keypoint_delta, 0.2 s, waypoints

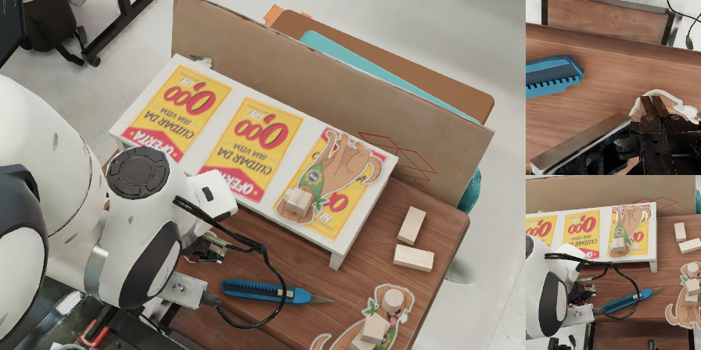R -107 934 409, 8 99 14, -94 3 35, 4. Camera 962, 0 86 51, 100 0 0

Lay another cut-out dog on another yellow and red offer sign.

R502487510533499485448503484
